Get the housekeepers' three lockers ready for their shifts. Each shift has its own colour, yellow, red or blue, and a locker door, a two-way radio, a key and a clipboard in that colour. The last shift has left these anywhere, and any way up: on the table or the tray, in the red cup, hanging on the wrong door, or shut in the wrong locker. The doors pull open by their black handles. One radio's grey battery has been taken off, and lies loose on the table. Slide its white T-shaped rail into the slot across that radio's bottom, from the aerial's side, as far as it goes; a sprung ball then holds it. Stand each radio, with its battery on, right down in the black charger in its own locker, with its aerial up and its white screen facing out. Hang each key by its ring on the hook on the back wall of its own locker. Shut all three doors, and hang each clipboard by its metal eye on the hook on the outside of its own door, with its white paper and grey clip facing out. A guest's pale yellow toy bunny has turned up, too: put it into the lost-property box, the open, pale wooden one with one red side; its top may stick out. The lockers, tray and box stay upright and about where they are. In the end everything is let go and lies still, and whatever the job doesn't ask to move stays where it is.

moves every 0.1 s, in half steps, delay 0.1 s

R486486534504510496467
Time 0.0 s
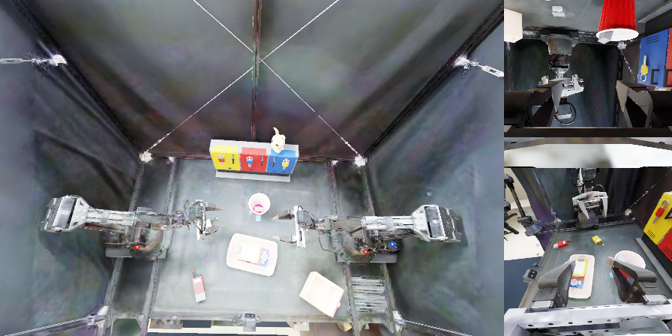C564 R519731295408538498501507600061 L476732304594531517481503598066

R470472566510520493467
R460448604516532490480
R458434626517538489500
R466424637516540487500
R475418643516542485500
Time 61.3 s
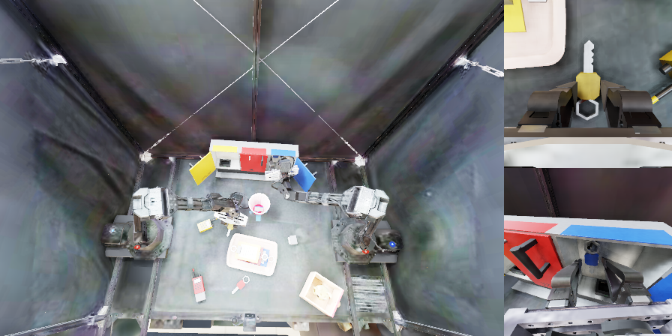C564 R529742384478523595597499523040 L476789307494599484404499527027

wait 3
R502496484 L499480499
R507494470 L499456499
R510496453 L496440504500502494490
R513498445 L500430511502502482490
R509496432499498496500 L496448521504504468490
R503494421500496494500 L490468530507504459490
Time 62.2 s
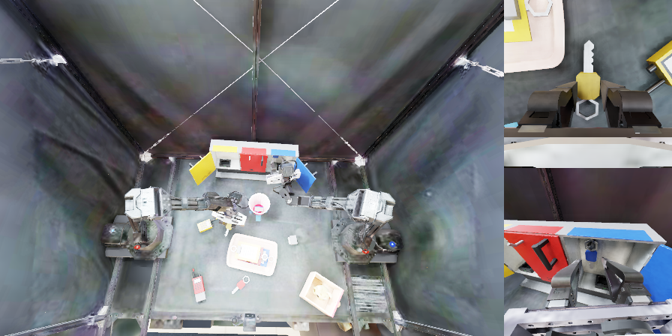C564 R530738373477522595597500523040 L474781307503599485405507532027

R461486418504488496500 L487482538510502453490
R424480420507484499500 L488484540516502451490
R402476420511482500500 L491486542520502452490
R395476416511480500500 L494484542524502454490
R409480422508482500500 L498482547530500456490
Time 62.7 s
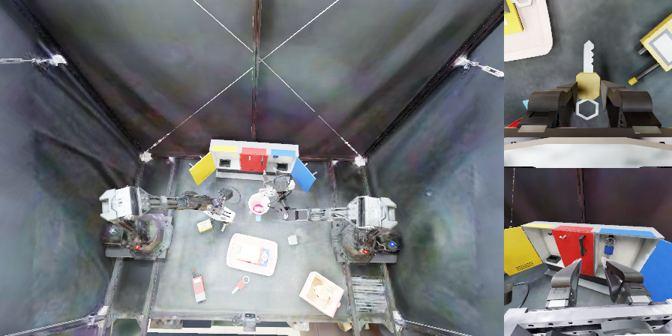C564 R513731355465515593594499535040 L472780314535594496415533540027

R424486432508486500500 L501480552533496459490
R455496460504492499500 L504474566541494462490
R480504483 L505468579551492464490
R494508497 L509462584553492468490
R496510501 L508464568541494482490
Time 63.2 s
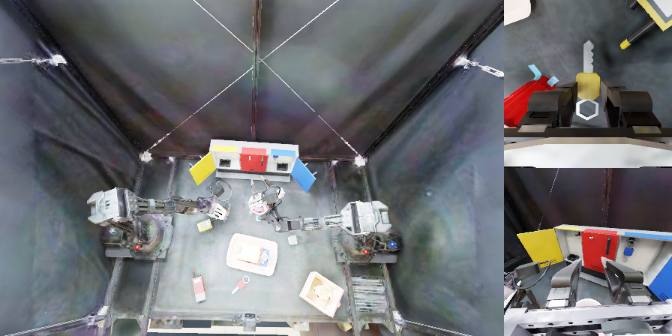C564 R505729348460512591592499540040 L473775327557578525424538553027

R496508501 L507462575543486483490
R496510499 L509450589550478485490
R497506500 L515440601559478486490
R499506501 L518434601561476493490
L523422603561474493490
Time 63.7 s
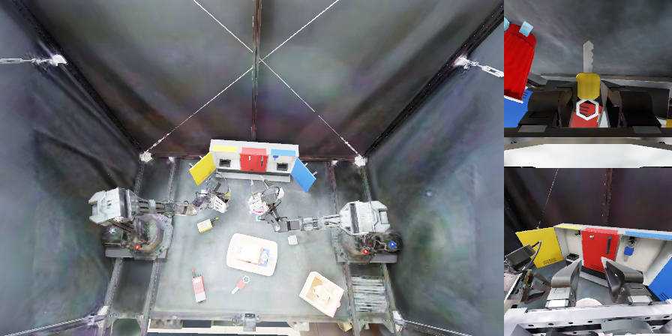C564 R505730348460512591592498540040 L475765347555556561419520555027

L525408602559470495490
L522402602558468496490
L516398593554466495490
L512398586551464495490
L508420576537472495490
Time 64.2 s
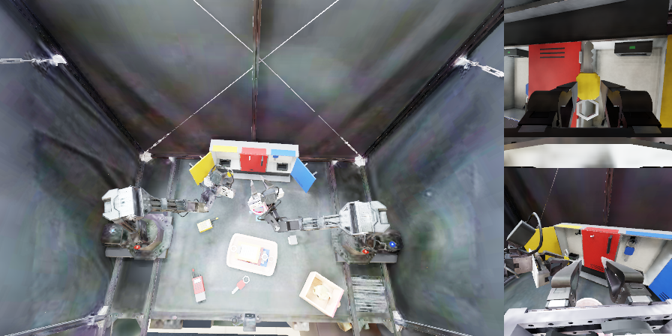C564 R505730348460513591592498540040 L477745367538525589408501539027

L507444572523480495490
L502464551510490496490
L498476533506494497490
L501482516
L504484510
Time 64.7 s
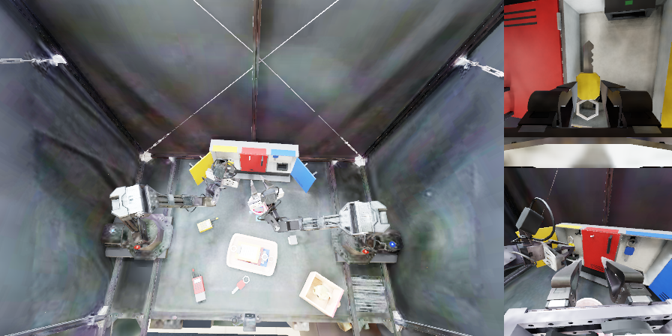C564 R505730348460513591592498540040 L477742373533520592406499534027

L503484511
L504484510
L500486511
L499490507
L500492503
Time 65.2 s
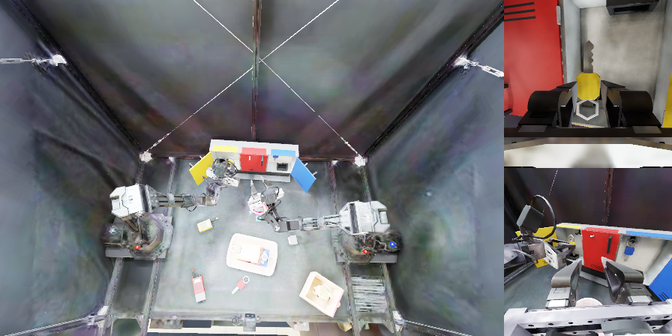C564 R505730348460513591592498540040 L478740374533518593406499533027

hold
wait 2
L499496507500500497490
L500496514499498496490
L500496517
L501498516497498494490
